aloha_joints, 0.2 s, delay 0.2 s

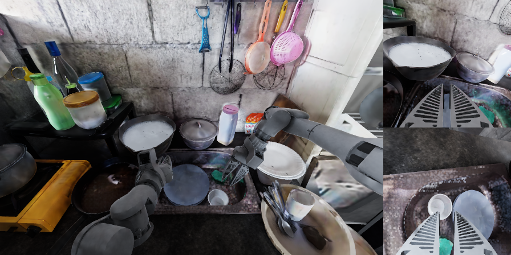R joints 5 -42 -61 -59 -6 66 78, 471 -137 37, -18 45 -87, 29 87 40, 32. L joints 81 -2 13 -149 -16 51 22, 504 134 138, 90 -4 -44, 6 -97 22, 13. Base. Camera 50 26 625, 81 -1 -58, -1 -100 0
[1.409, -0.035, 0.221, -2.592, -0.271, 0.896, 0.392, 0.11, 0.079, -0.727, -1.067, -1.033, -0.097, 1.151, 1.370, 0.27, 0.000, 0.000, 0.000]

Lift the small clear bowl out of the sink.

[1.409, -0.035, 0.220, -2.596, -0.275, 0.897, 0.392, 0.14, 0.294, -0.518, -1.449, -0.754, -0.568, 1.372, 0.813, 0.29, 0.000, 0.000, 0.000]
